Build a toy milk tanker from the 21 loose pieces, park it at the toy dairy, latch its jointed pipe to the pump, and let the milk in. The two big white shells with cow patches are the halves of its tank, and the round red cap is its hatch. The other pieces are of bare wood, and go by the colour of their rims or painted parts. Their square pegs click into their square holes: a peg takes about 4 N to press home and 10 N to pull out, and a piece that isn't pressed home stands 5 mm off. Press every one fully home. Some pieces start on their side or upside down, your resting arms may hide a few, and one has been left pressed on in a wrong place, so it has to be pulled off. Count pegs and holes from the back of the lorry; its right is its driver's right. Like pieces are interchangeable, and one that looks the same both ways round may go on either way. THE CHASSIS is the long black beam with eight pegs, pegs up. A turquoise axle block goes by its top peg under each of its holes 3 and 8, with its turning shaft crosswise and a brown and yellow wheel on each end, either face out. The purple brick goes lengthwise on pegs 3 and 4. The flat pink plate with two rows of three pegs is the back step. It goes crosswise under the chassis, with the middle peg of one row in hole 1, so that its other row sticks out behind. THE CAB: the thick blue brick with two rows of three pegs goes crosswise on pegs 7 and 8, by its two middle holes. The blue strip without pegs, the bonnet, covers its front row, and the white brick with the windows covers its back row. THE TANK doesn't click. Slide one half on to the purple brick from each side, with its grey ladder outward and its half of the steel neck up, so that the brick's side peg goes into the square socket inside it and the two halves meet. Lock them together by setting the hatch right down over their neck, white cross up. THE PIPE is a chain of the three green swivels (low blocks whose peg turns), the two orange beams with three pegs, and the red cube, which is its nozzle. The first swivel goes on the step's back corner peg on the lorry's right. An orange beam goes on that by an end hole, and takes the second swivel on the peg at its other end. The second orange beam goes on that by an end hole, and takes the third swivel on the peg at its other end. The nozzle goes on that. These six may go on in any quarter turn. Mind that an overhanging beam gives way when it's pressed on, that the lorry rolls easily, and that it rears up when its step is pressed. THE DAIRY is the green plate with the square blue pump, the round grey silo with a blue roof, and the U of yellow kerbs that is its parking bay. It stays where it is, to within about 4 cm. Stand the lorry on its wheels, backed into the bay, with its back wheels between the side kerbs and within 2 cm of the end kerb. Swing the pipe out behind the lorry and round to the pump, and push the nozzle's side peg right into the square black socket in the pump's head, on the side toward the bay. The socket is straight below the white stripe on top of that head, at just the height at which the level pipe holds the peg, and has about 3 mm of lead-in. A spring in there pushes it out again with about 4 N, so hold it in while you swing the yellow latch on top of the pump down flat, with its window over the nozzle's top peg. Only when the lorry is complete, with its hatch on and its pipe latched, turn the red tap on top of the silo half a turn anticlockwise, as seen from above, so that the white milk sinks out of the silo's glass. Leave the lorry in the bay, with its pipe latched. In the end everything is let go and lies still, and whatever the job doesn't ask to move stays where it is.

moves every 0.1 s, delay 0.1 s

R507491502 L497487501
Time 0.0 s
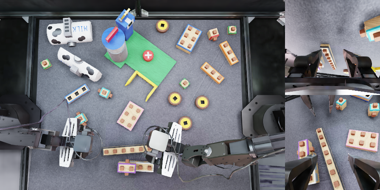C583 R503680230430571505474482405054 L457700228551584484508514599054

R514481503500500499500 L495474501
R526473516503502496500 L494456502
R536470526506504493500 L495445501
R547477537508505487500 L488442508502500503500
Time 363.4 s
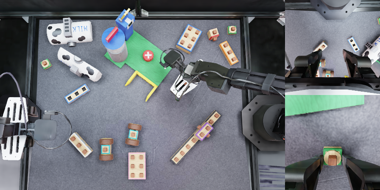C583 R541710285500600502430501429030 L422664245502600499500501600053

L500505502501500503500
R501502498 L500505502501499503500
R501502499 L501505502
L500505502501500503500
R501502499 L500505502
R501502498 L501505502501500503500
R501501499 L501505502
R500501498 L501505502
L501505502
L500505502
R501489500 L500505502501499503500
R501477499 L500505502
R498458499500499500490 L500505503501499503500
R493445499501497501490 L500505502501499503500
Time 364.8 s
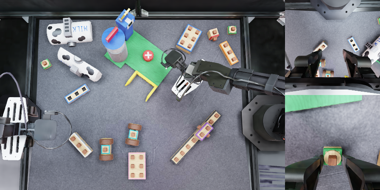C583 R542704284502600500430502429030 L422664245503600499500501600053

R482450485501481501490 L500505502
R469459470500464502490 L501505502501500503500
R459475455500450502490 L500505502501499503500
R456486449500445502490 L500506502501500503500
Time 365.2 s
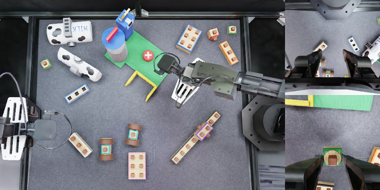C583 R535691275501600501460501408030 L422664245503600499500501600053

R455492445500442502490 L500506502501500503500
R456496444500442501490 L501505503501499503500
R458496441499442501490 L500506502501500503500
R458496439499442501490 L500505502501500503500
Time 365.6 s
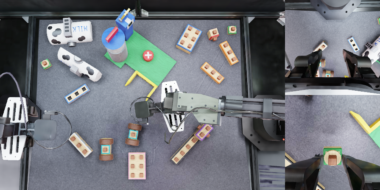C583 R521690254500600501533501406030 L422664245503600499500501600053

R460496437499442501490 L501505502501500503500
R461497435499442502490 L501505502501499503500
R464497434499444502490 L500505502501500503500
R465496434499445502490 L500505502501500503500
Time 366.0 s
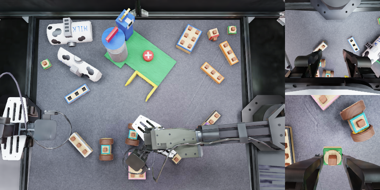C583 R509691232500600500588500453030 L422664245503600499500501600053

R472506445499454501490 L501505502
R479516456499464501490 L500505502501500503500
R485519475499480502490 L500506502501499503500
R491520488499492502490 L501506502501500503500
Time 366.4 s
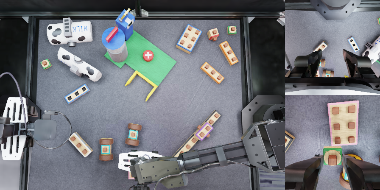C583 R503697217501600500600499499030 L422664245503600499500501600053

R493509495500497502490 L500506502501500503500
R496503498 L501505502
R499498496 L501505502
R498495496 L500505502501500503500
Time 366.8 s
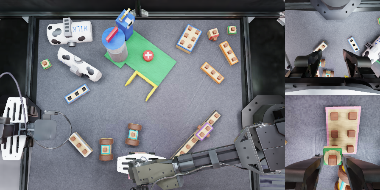C583 R502700217500600500600500500030 L422664245503600499500501600053

R498495496 L500505502501499503500
R498495496 L500506502501500503500
R498495496 L501505502
R498495496 L500505502501499503500
R498495496 L500506502501500503500
R498495497 L500506502501500503500
R496495498 L500505502501499503500
R497495498 L501506502501499503500
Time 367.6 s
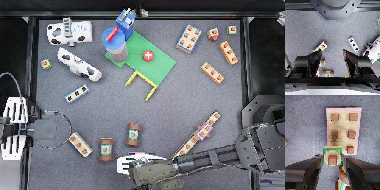C583 R502700216500600500600500501030 L422664245503600499500501600053

R497495498 L501505502
R497496499 L501505502
R497495498 L501505502
R497496499 L501505502501500503500
R497496498 L500505502501500503500
R497495499 L500505502
R498496498 L500505502501500503500
R496497499 L500505502501499503500
R495498499 L501505502501500503500
R495498499 L501505502
R495500499 L500505502501499503500
R495500500 L500505502
R497499500 L500505502501500503500
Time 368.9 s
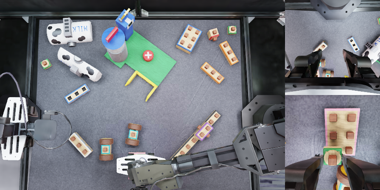C583 R501701216500600500600500501030 L422664245503600499499501600053

R497498500 L500506502501499503500
R497497501 L501505502
R497496500 L500506502501500503500
R498497500 L500505502501500503500
R498497500 L500505503501499503500
R497497500 L500505502501499503500
R497497499 L500505502501500503500
R497497500 L500506502501500503500
R498498500 L500506503501499503500
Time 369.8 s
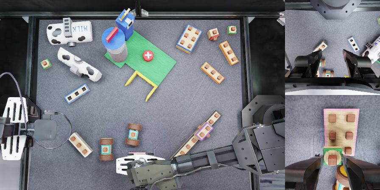C583 R501701216500600500600500502030 L423664245503600499499501600053

R498499501 L501505502501499503500
R498498501 L500505502501500503500
R498498501 L500505502501500503500
R498498500 L500505502501500503500
R498499501 L500505502501500503500
R498498501 L500506502501499503500
L500505502501499503500
L500505502501500503500
R498498500 L500506502501500503500
R499500501 L499505502501500503500
R500502502 L500505502501499503500
R499502503 L500505502501500503500
R501502503 L500505502501500503500
R501502502 L501505502501500503500
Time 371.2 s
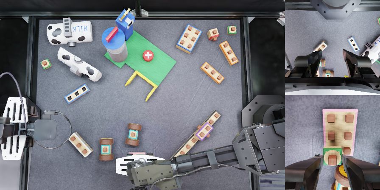C583 R500701216499600499600501502030 L423664245503600499499501600053

R501502502 L501505502501499503500
R502502502 L500506502501499503500
R502501502 L500505502501500503500
R501501503 L500505503501499503500
R501502502 L500505503501500503500
R501501502 L500506502501500503500
R501502502 L500505502501499503500
R501501503 L500506502501499503500
R501501503 L500506502501499503500
R502502503 L501505502501500503500
R502501503 L500505502501499503500
R501501502 L500506502501499503500
R502503502 L500506502501500503500
R502502503 L500505502501499503500
R501501502 L500505502501499503500
R501500503 L500505502501499503500
R501501502 L500506502501500503500
R503503503 L500506502501500503500
R503504505 L500505502501499503500
R504504505 L500506502501499503500
R503501505 L500505502501499503500
R502501504 L501505502501499503500
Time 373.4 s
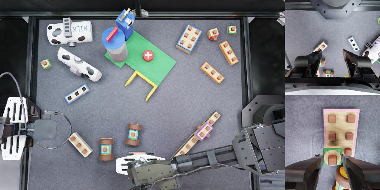C583 R501702216499600500600501502030 L423664245503600499500501600053

R502500504 L500505503501499503500
R502500503 L500506503501499503500
R501499503 L500505502501500503500
R501499504 L500506502501500503500
R501499503 L500506502501499503500
R502500504 L501505502
R502500504 L500505502501499503500
R501499503 L500505502501500503500
R501499504 L500505502501500503500
R502500504 L500506502501499504500
R501499503 L500506502501499503500
R502499503 L500505502501500503500
R501500505 L500505501
R501499504 L500506502501499503500
R501499503 L500505503501499503500
R501499503 L500505502501500503500
R502500504 L500506502501500503500
R501499503 L501505502501499503500
R501500504 L501505502501500503500
R501500503 L500506502501499503500
R501499503 L500505501501500503500
R502500504 L500506502501500503500
R501499503 L500505503501499503500
R501500503 L500505503501499503500
R501502504 L500505502501499503500
R501502504 L500506502501500503500
R501504504 L500505502
R501504504 L500505502501500503500
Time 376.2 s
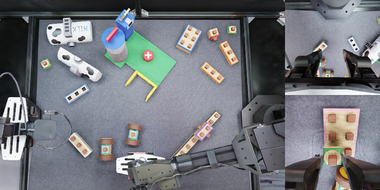C583 R500702216499600499600501502030 L423664245503600499500501600053

R502506504 L500505502501500503500
R504505504 L500505502501499503500
R505507505 L500505502501500503500
R503504504 L500506502501500503500
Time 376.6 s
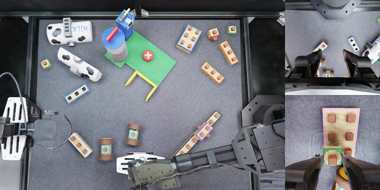C583 R501703216499600499600501502030 L423664245503600499500501600053

R503503504 L500506502501499503500
R502502504 L500505502501499503500
R502501504 L500505502501500503500
R503503505 L501505502501500503500
R502502505 L500505502501500503500
R503502504 L500504502
R502501503 L499506502501499504500
R502502503 L500505502501499503500
R502502504 L500505502501499503500
R502502504 L500505502
R502502504 L500505502501499503500
R502502504 L501505502501500503500
R502502503 L500506502501500503500
R502502505 L500506502501499503500
R502502503 L501504502
R502501504 L500506502501500503500
R502502503 L500506502501500503500
R502503505 L500506502501500503500
R502501504 L500506502501499503500
R501500504 L500505502501500503500
R503503504 L501505502501500503500
R502502504 L501505501501500503500
R502502504 L500506502501499503500
R502502505 L500505502501499503500
R502501504 L501505502501500503500
R502501503 L500505502501500503500
R502502503 L500505502501500503500
R502505503 L500505502501499503500
R501504503 L500505502501499503500
R501502503 L500505502501500503500
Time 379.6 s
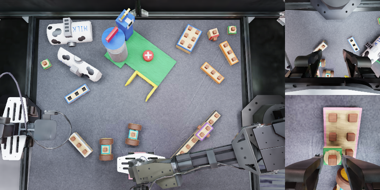C583 R501704216499600499600501502030 L423664245503600499500501600053

R501503503 L501505502501500503500
R501502503 L500505502501499503500
R501502502 L500505502501499503500
R501502502 L500505502501500503500
R501502502 L500505502501500503500
R502502503 L500505502501499503500
R502502503 L501505502501499503500
R501502503 L501505502
R501502503 L500505502501500503500
R501501502 L500505502
R501502503 L500505502501499503500
R501502503 L500505502501500503500
R501502503 L500506502501500503500
R500500503 L500506502501499503500
R501502502 L500506502501500503500
R501502502 L501505502501500503500
R501502502 L500505502501500503500
R501501502 L500505502501500503500
R501502503 L500505502501499503500
R501500503 L500505502501499503500
R500500503 L500506502501500503500
R501502502 L500505502501500503500
R501501502 L501505502501499503500
L501505502501499503500
R501501503 L500506502501500503500
R502505503 L500505502501500503500
R503508503 L501505503
R503510503 L500506502501499503500
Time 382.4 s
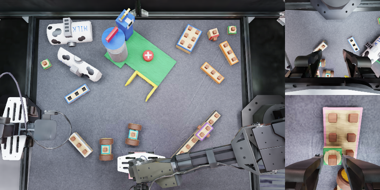C583 R501705216499600499600501502030 L423664245503600499500501600053

R503511503 L500505502501500503500
R504512502 L500505502501500503500
R504513504 L501505502501499503500
R505513503 L500506502501499503500
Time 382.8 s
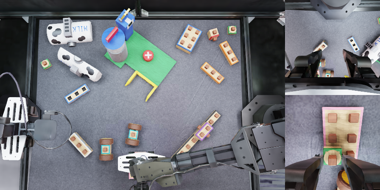C583 R501706216498600499600502502030 L423664245503600499500501600053

R503512504 L500505502501500503500
R504512504 L500505502501500503500
R504512503 L501505502501499503500
R504512503 L500505502501500503500
R504512503 L500506502501500503500
R502505503 L499505502501499503500
R501500502 L500504502501500503500
R502501502 L500505502501499503500
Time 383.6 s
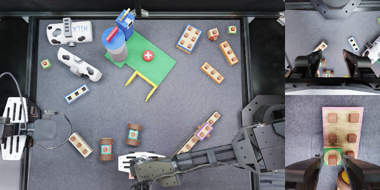C583 R501706216498600499600502502030 L423664245503600499500501600053

R500501502 L500505502501499503500
L500505503501499503500
R500501503 L500505502501499503500
R500502502 L501505502501500503500
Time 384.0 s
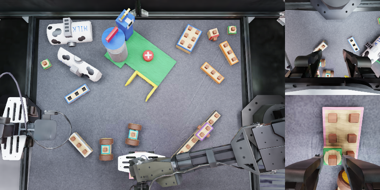C583 R501706216499600499600501502030 L423664245503600499500501600053

L500505502501500503500
R500502502 L500505502501499503500
R500501502 L501505502
L500506502501500503500
R500501502 L500505502501500503500
L500505502501499503500
L500506502501499503500
L500505502501500503500
R499499500 L500506503501499503500
R498497499 L500505502501500503500
R499497499500501500514 L500506502501499503500
R499498499500500500506 L500505502501500503500
R498497500 L500506502501499503500
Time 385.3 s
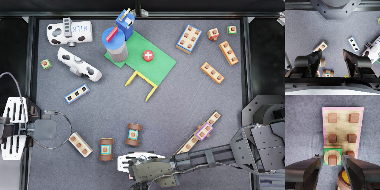C583 R501706216500600499600500502038 L423664245503600499500501600053

R497497499 L500505502501500503500
R498497498 L500505502501500503500
R497497499 L500505502501500503500
R497497499 L500506502501500503500
R498485499 L500505502501500503500
R497472498 L500505502501500503500
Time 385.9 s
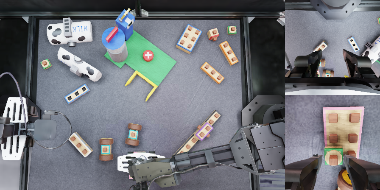C583 R502705217501600500600499502036 L423664245503600499500501600053

R497455500499501502500 L500505502501500503500
R496440501499502503500 L500506502501499503500
R508452522499516503510 L500506502501499503500
R519469543500531503510 L500505502501500503500
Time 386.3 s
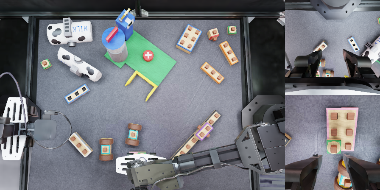C583 R503692218502600500600498496040 L423664245503600499500501600053

R528483562500541503512 L500506502501500503500
R533490568500544502508 L500505502501500503500
R537493567500545502505 L500505502501500503500
R539494563500545501500 L500505503501499503500
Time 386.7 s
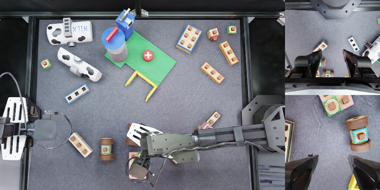C583 R511689238501600500587500451052 L423664245503600499500501600053

R543495563500546501500 L501505502501499503500
R544496562500546501500 L501505502501499503500
R547498560501546501500 L499505502501500503500
R549499559501547501500 L500506502501500503500
